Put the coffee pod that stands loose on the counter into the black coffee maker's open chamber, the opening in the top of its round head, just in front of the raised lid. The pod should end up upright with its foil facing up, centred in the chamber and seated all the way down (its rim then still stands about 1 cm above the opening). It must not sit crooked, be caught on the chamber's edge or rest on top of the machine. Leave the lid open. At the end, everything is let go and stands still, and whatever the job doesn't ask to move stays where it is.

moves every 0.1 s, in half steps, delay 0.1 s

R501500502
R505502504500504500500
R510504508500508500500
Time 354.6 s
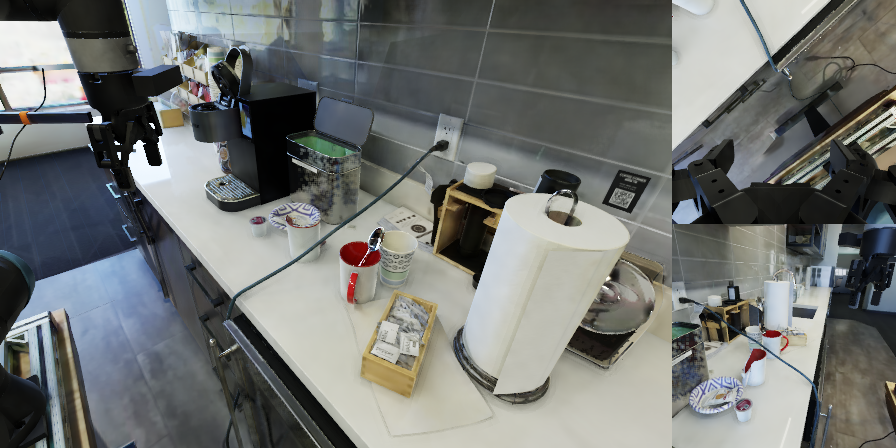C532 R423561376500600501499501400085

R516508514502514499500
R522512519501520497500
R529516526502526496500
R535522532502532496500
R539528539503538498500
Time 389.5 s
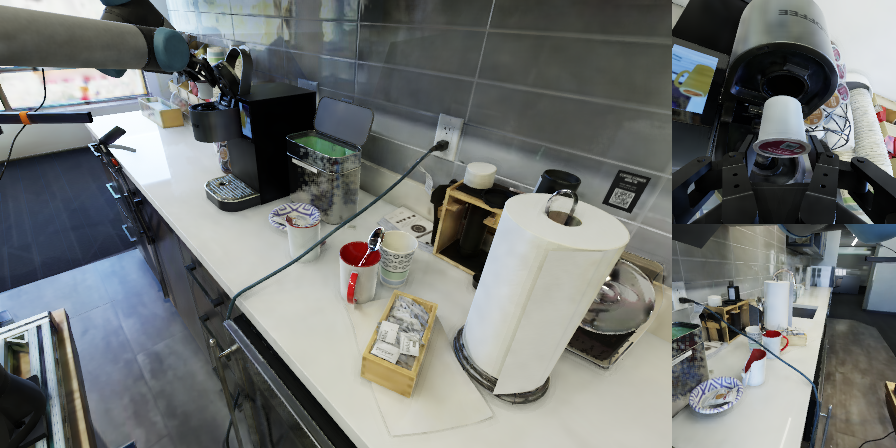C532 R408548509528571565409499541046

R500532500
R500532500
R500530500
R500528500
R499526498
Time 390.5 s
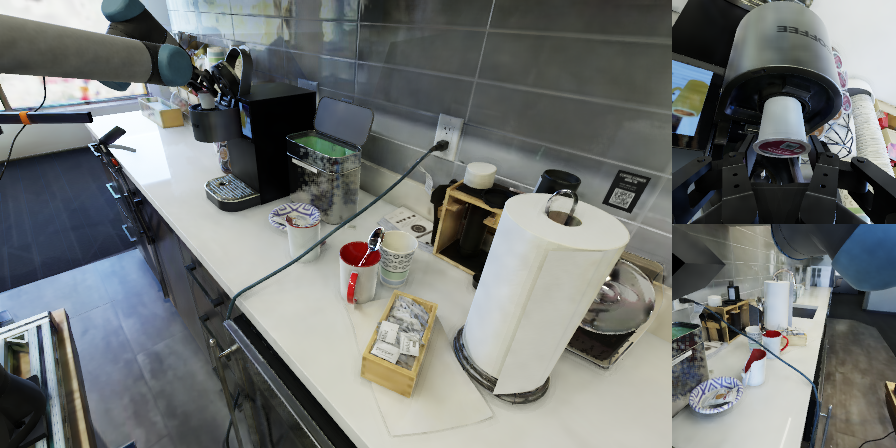C532 R408555509528571565409499541046

R500516500
R499514498
R499514498
R499514498
R499514498
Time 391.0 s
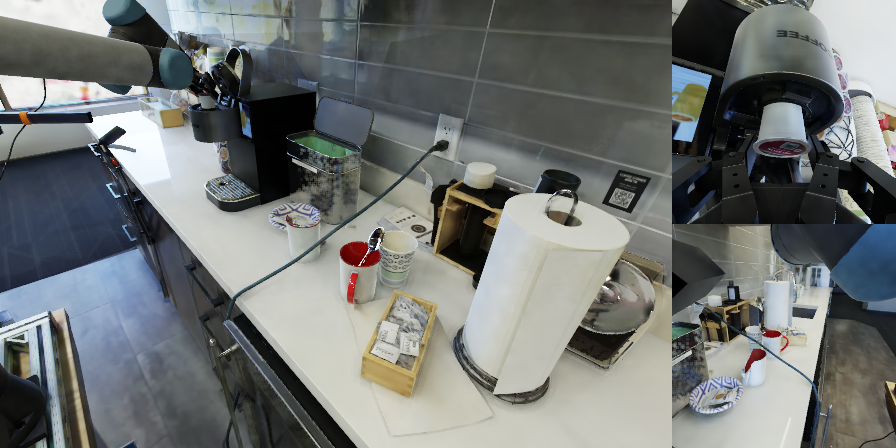C532 R408556509528571565409499541046

R500514500
R500514500
R500514500
R499514498
R499514498
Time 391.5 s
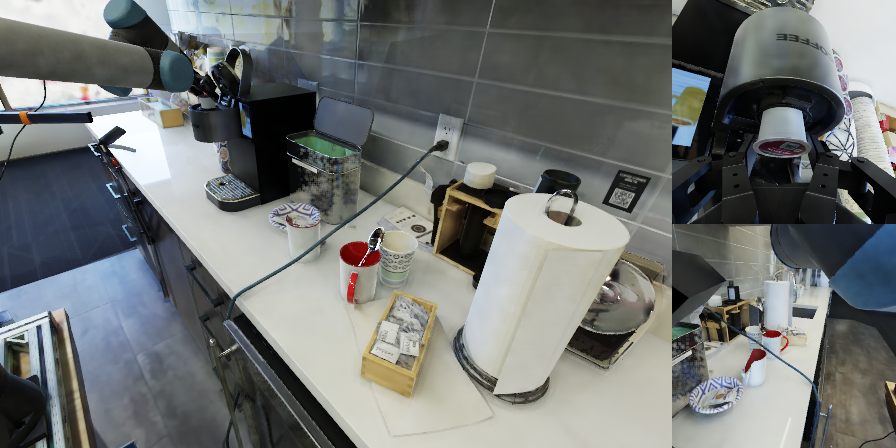C532 R408557509528571565409499541046

R499514498
R499514498
R499512498
R499510498
R500508500
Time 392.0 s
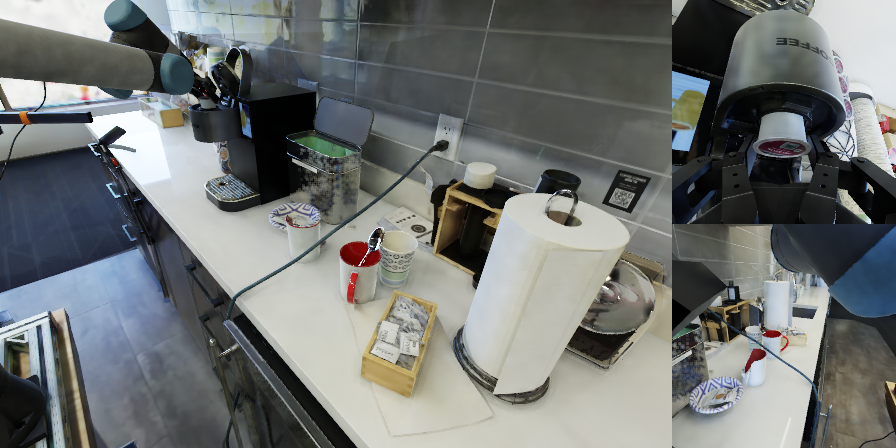C532 R408559509528571565409499541046

R500508500
R502506499
R502504499
hold
hold
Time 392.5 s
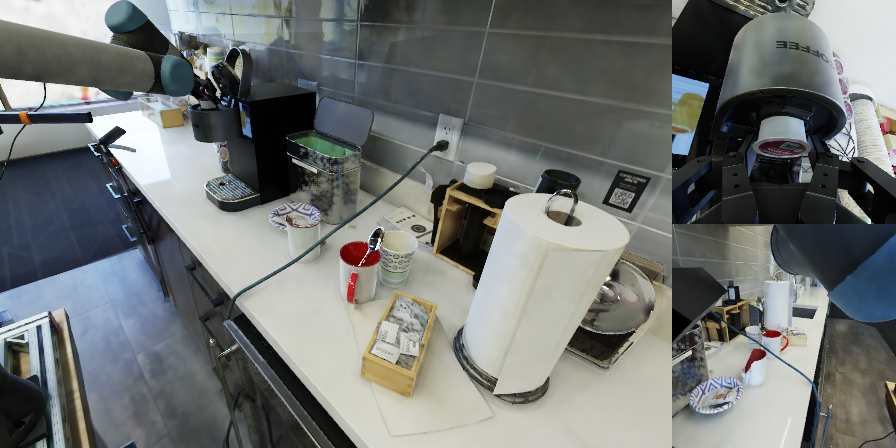C532 R408559509528571564409499541046

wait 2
R500500500
R498502501
R498502501
R498502501
R500500500502500499515
R500500500502500499515
R500500500500500500515
R500500500500500500515
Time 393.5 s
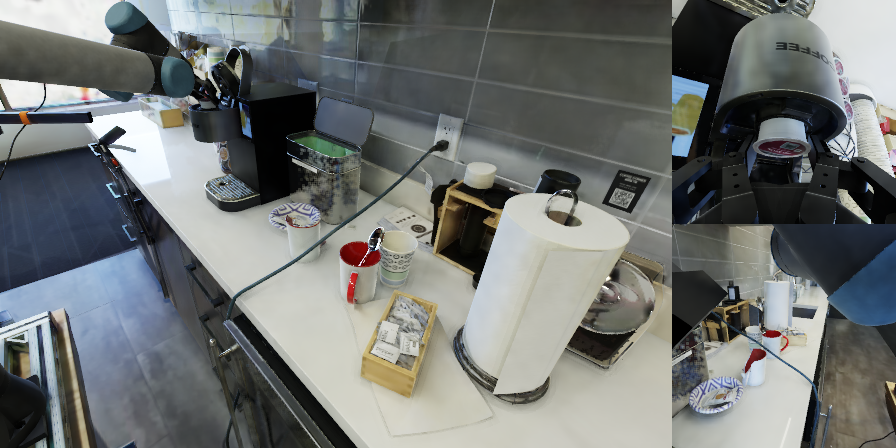C532 R408560509528571565409499541046

R500500500500500500515
hold
hold
hold
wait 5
R498482497500500500524
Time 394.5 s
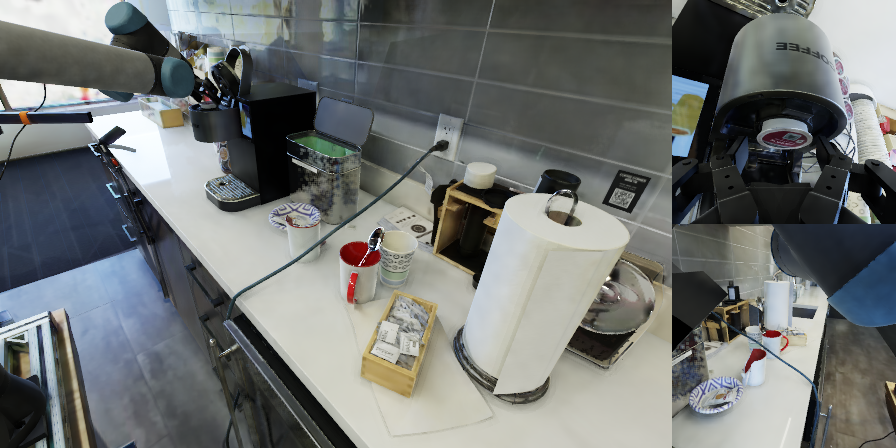C532 R408560509528571565409499541061

R496464493500500500524
R495430477500500500524
R494398461500500500524
R495390448502500499515
R498390442
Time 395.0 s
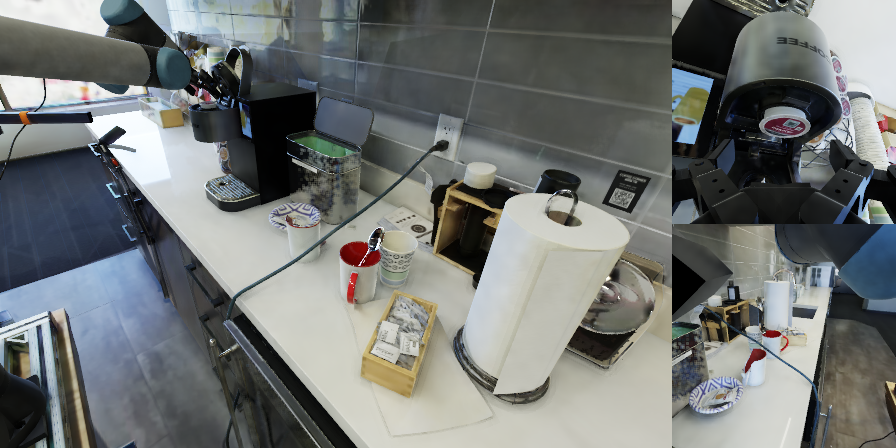C532 R407553506528571564409499541085

R500416452
R502442466
R503462479
R502476489
R503482493
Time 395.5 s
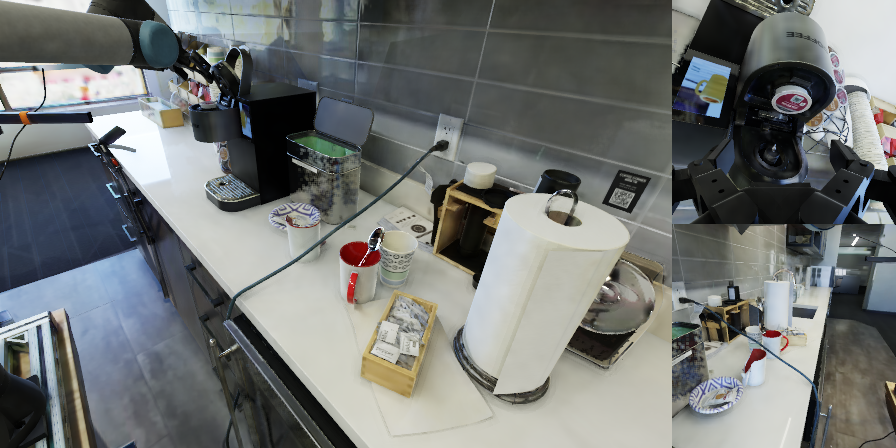C532 R407544501528571564409500541085

R502486496
R502488496
R502492499
R502494499
hold
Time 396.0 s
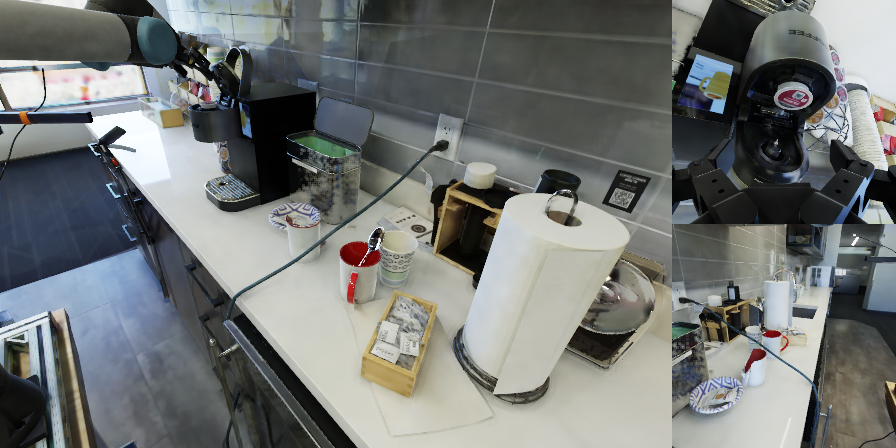C532 R407542500529571565409500541085

hold
hold
hold
hold
hold
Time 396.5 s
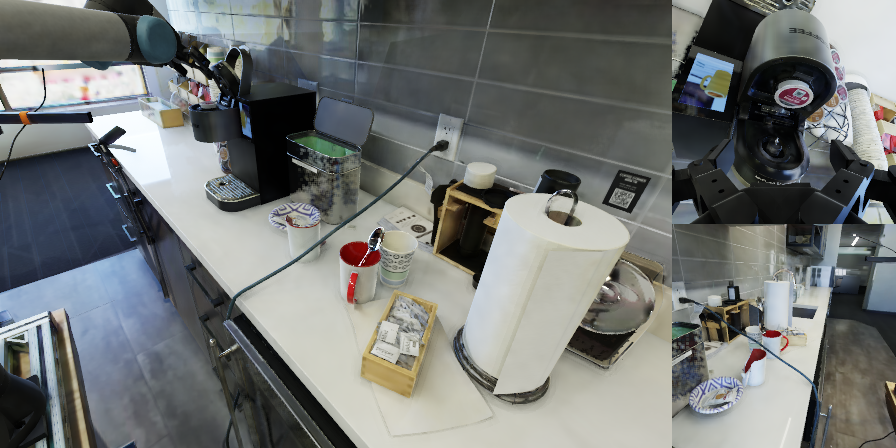C532 R407542500529570565409500541085

hold
hold
hold
hold
hold
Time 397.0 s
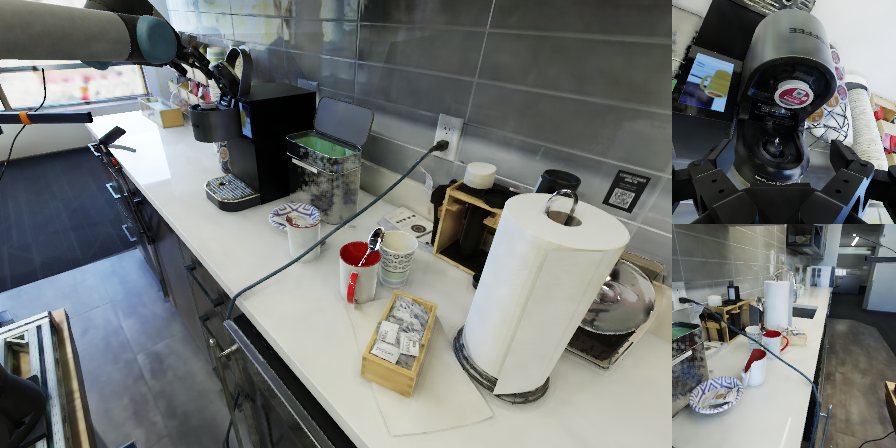C532 R407542500529570565409500541085

hold
hold
hold
hold
hold
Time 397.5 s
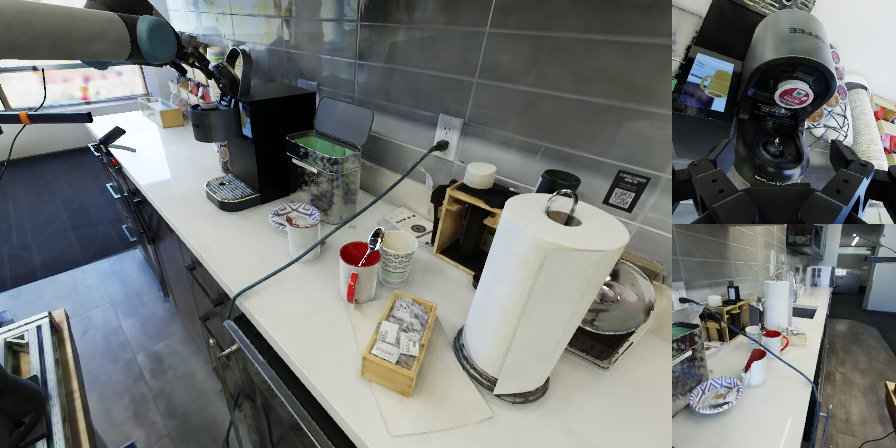C532 R407542500529570565409500541085

done
